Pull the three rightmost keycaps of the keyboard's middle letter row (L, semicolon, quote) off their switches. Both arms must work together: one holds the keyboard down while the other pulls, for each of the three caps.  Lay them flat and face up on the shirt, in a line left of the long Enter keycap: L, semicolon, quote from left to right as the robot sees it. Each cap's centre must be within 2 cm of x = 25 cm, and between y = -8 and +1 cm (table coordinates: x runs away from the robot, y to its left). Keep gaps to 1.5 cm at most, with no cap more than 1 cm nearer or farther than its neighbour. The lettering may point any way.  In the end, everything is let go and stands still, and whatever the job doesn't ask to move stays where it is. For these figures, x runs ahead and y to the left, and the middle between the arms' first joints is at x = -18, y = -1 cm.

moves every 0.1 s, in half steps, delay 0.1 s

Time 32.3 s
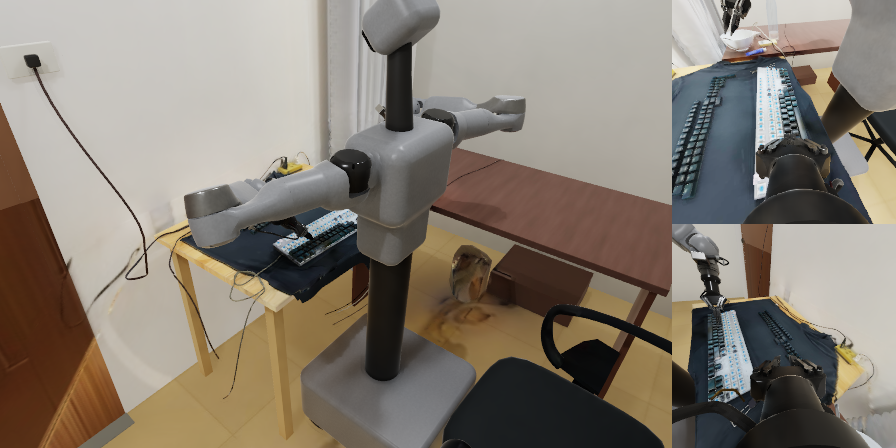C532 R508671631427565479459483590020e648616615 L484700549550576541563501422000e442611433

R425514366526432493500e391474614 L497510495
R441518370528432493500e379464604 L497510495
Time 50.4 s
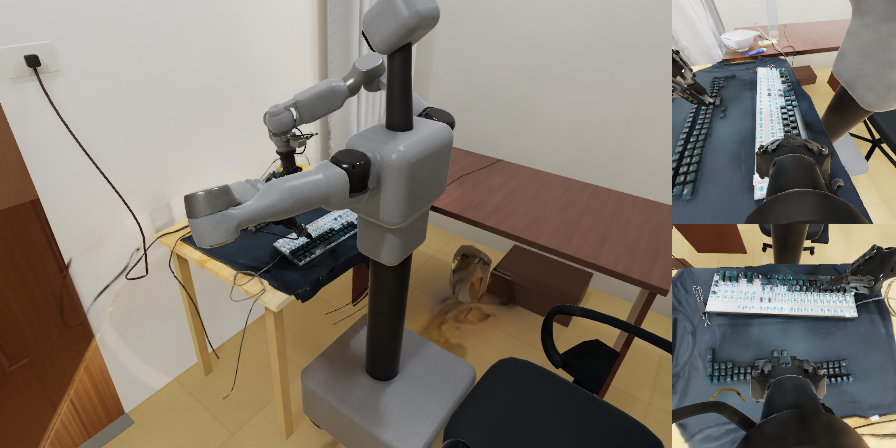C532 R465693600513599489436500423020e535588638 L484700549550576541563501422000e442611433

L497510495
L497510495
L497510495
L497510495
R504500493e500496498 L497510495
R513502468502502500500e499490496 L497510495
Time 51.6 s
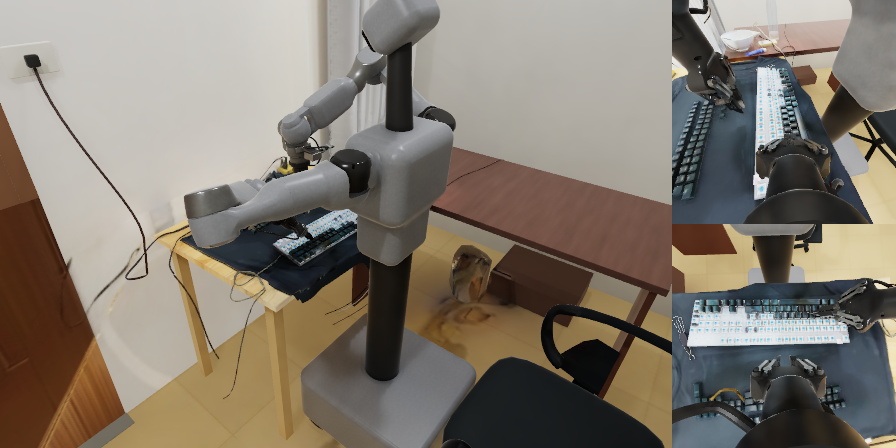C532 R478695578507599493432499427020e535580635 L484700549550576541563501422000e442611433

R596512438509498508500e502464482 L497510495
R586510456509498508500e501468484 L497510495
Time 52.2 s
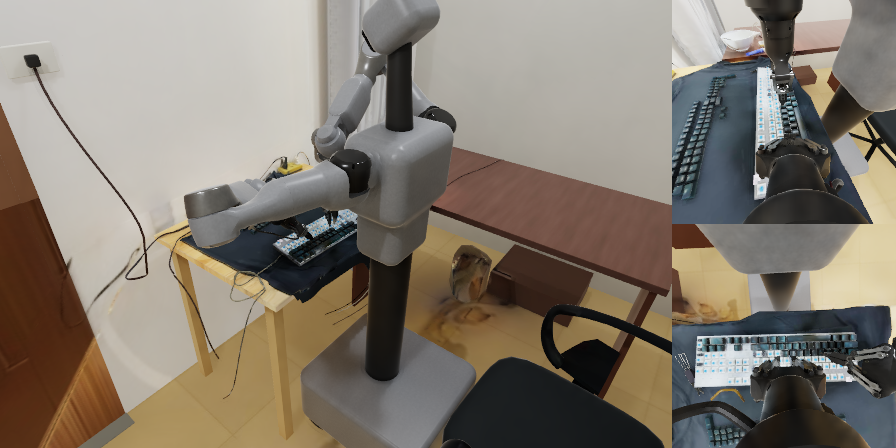C532 R499697566500600500432500427020e536572632 L484700549550576541563501422000e442611433

L497510495
L497510495
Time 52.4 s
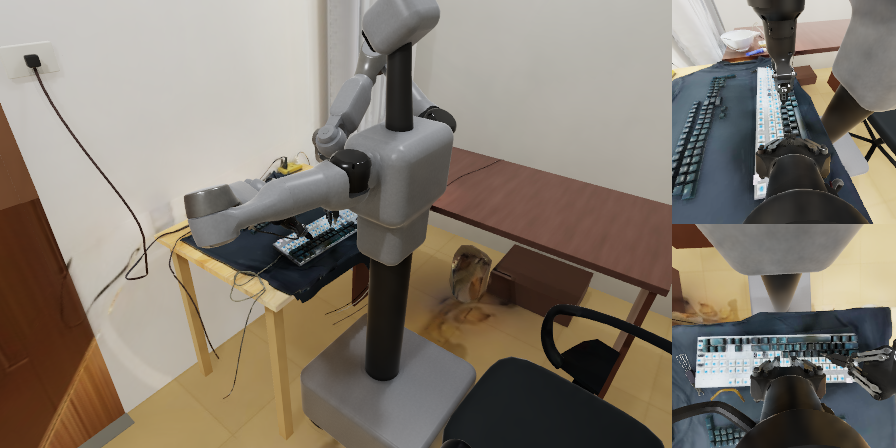C532 R499697565500600500432500427020e536572631 L484700549550576541563501422000e442611433

L497510495
L497510495
L497510495
L497510495
L497510495
R498508500 L497510495
R498516500 L497510495
R502520500 L497510495
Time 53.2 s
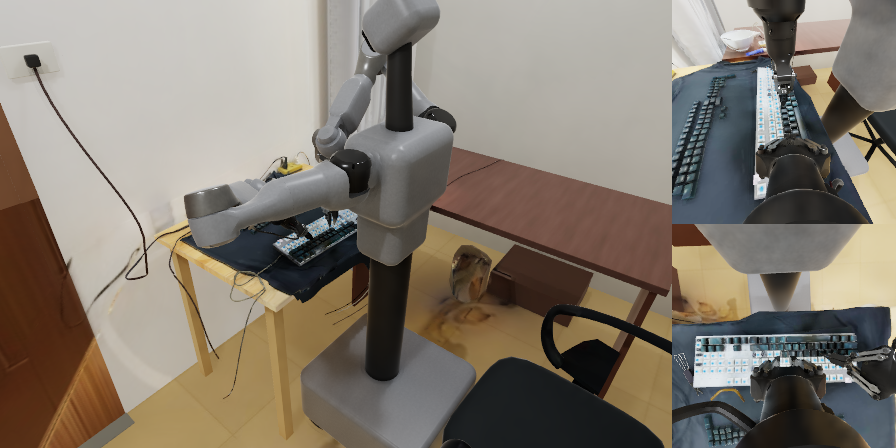C532 R498698565499600500432500427020e535572631 L484700549550576541563501422000e442611433

R502520500e494528511 L497510495
R502516500e495528513 L497510495
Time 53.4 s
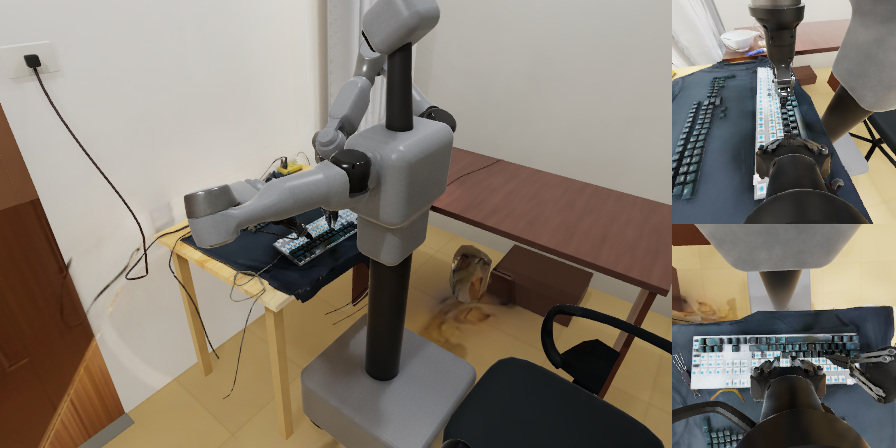C532 R498700565499600501432500427020e534574631 L484700549550576541563501422000e442611433

R502514498 L497510495
R500506500498500500490 L497510495
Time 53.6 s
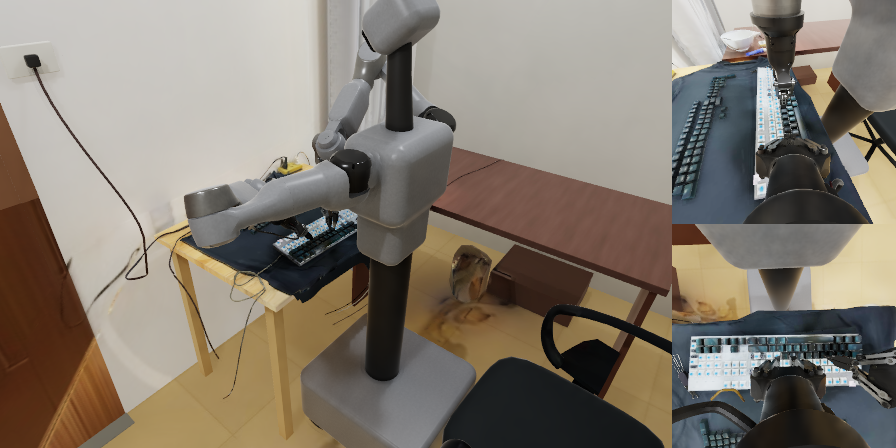C532 R498701565500600500432500427020e533576632 L484700549550576541563501422000e442611433

R502504500498500500490 L497510495
R502502500500500500493 L497510495
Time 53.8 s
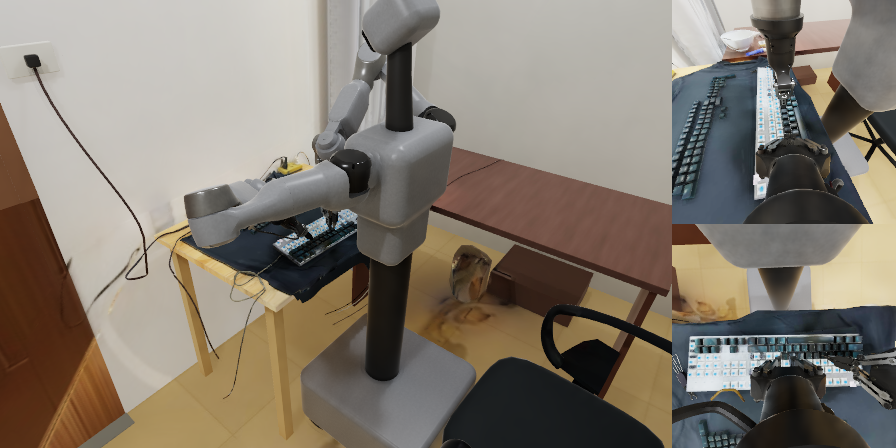C532 R498702565500600500432500427017e533577633 L484700549550576541563501422000e442611433

R502502500500500500494 L497510495
R502502500500500498494 L497510495
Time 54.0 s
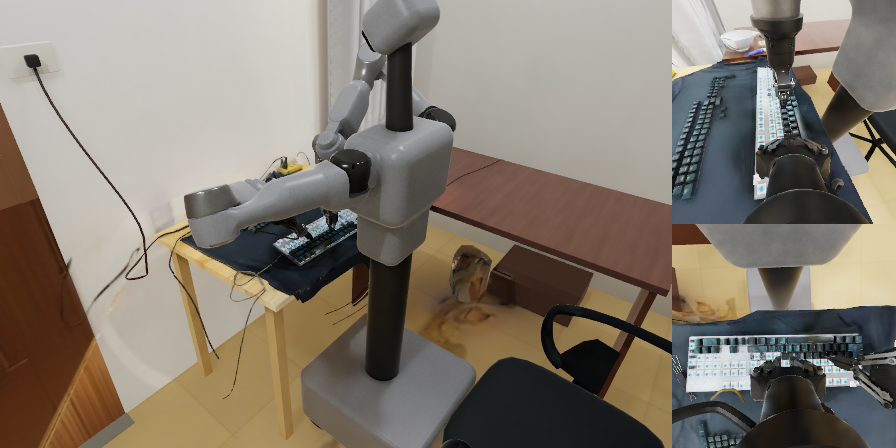C532 R498702565499600500432500427016e533577633 L484700549550576541563501422000e442611433

R502502500500500498494 L497510495
R502498500500500500504 L497510495
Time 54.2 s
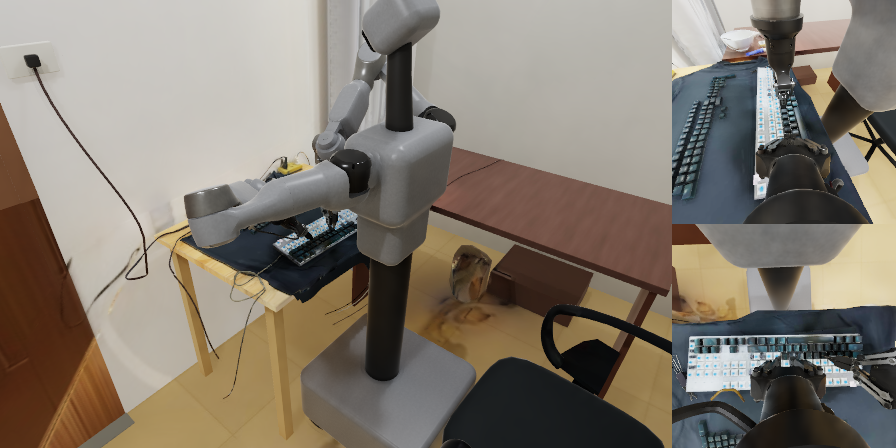C532 R498702565500600500432500427016e533577633 L484700549550576541563501422000e442611433

R502496500 L497510495
R502488500 L497510495
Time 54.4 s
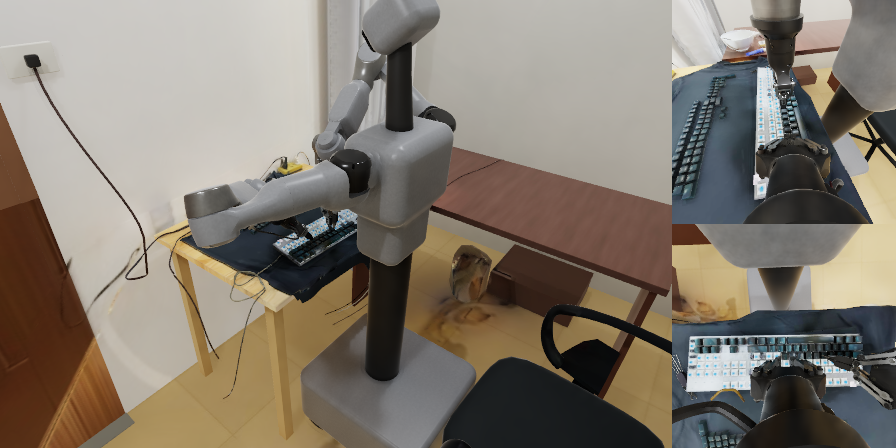C532 R498702565500600500432500427016e533576633 L484700549550576541563501422000e442611433

R502484498e512506511 L497510495
R502452500e528492512 L497510495
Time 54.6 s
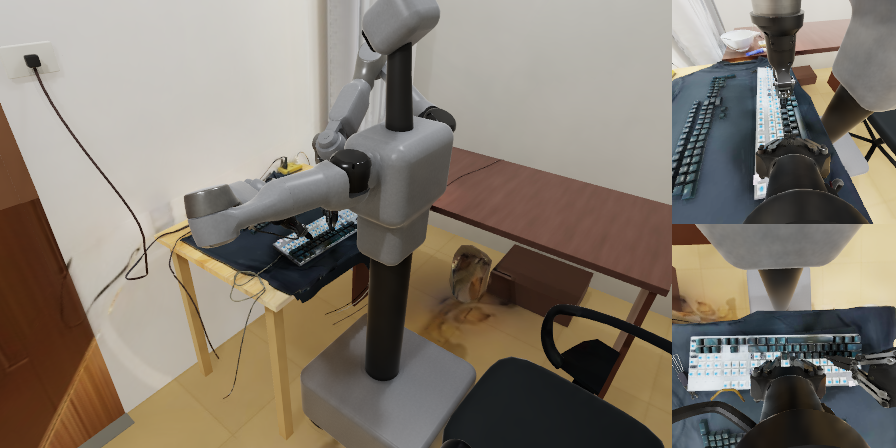C532 R498700565500600500432500427016e534576633 L484700549550576541563501422000e442611433

R502426500 L497510495
R498446500 L497510495
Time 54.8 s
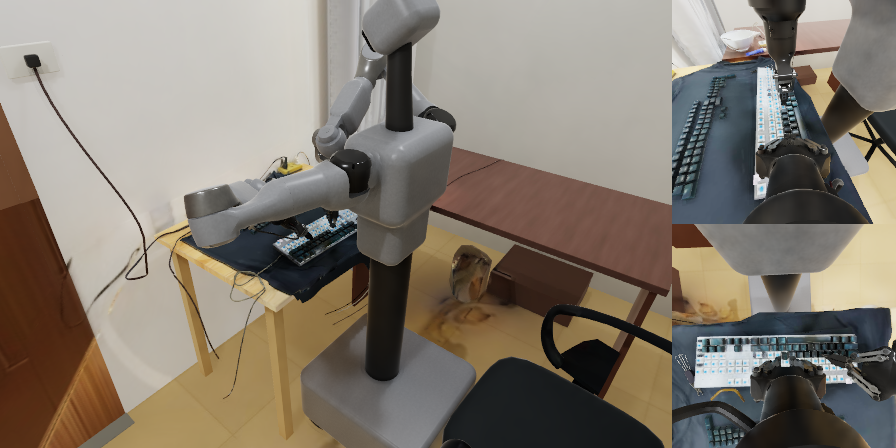C532 R499695565500600500432500427016e537575634 L484700549550576541563501422000e442611433

R498482500 L497510495
R504500501 L497510495
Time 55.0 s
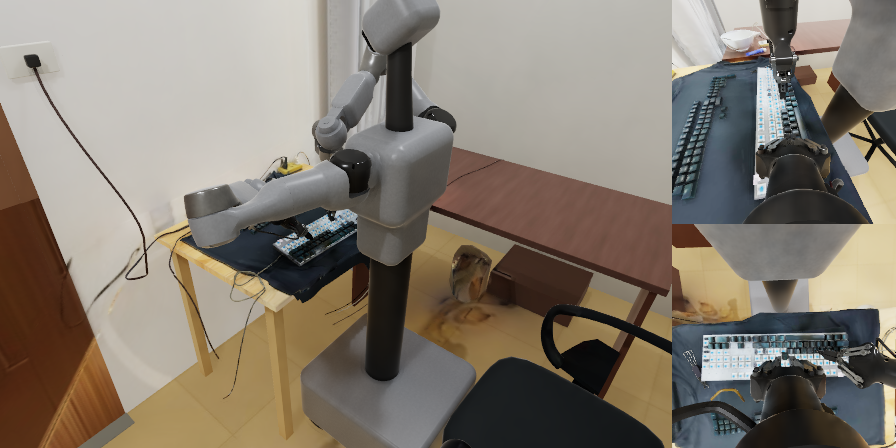C532 R498690565499600500432499427016e539573634 L484700549550576541563501422000e442611433

R504500501 L497510495
R504500501 L497510495
R504500501 L497510495
R504500501 L497510495
L497510495
L497510495
L497510495
R492502500e498506502 L497510495
R471504504496500497500e491516504 L497510495
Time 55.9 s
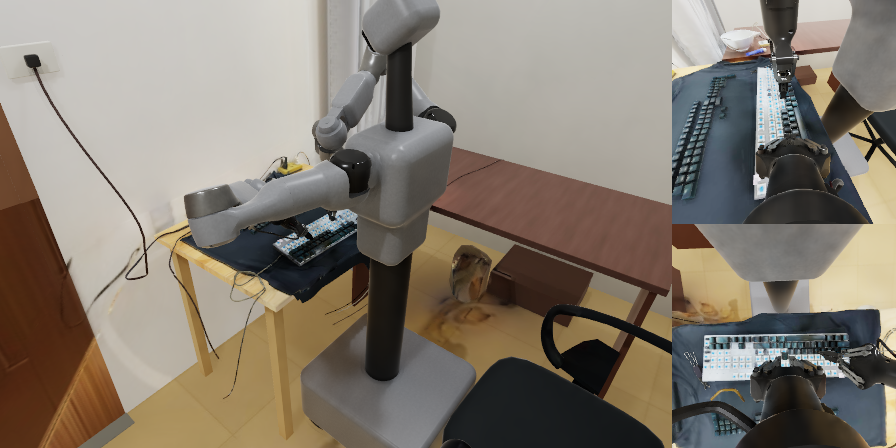C532 R498690565500600500432500427016e539573634 L484700549550576541563501422000e442611433

R438506512493498494500e484530507 L497510495
R411510527491498494500e478544510 L497510493
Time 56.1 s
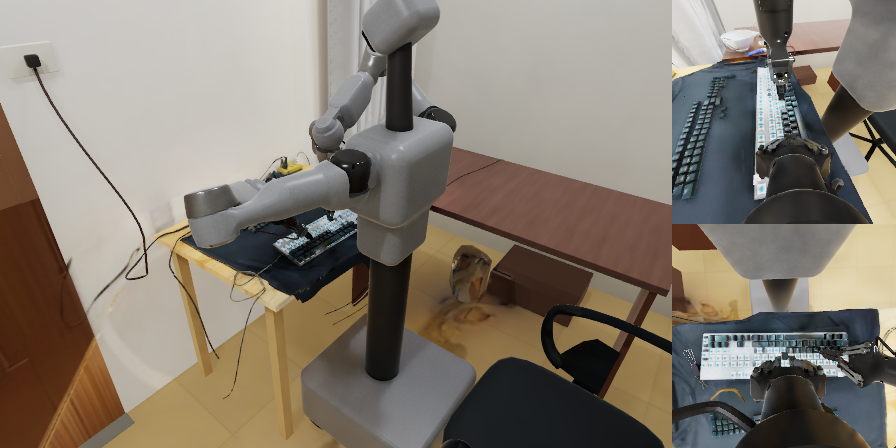C532 R495691566502600498433500426016e539575635 L484700549550576541563501422000e442611433

R394516542491500494500e473556511 L497510495
R388524559491500494500e473564511 L497510495
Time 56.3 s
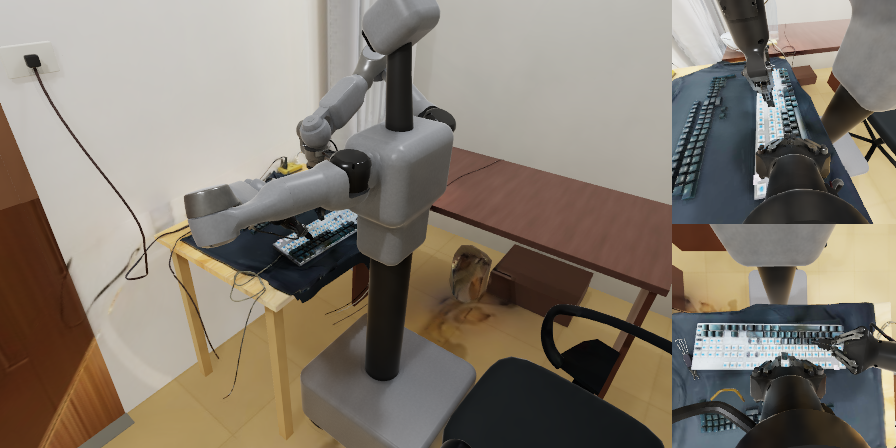C532 R487692569504600495434499425016e536580636 L484700549550576541563501422000e442611433

R393532574491500494500e473568511 L497510495
R405538587493502493500e476568507 L497510493
